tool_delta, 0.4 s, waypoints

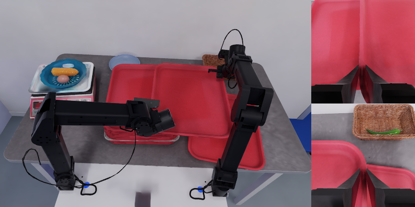R 359 656 762, 5 78 62, 100 0 -8, 13. L 4 656 488, 6 67 74, 100 0 -8, 12. Camera 840, 3 76 65, 100 -4 0

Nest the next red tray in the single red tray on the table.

R465656488495503507487 L487632504494502506488
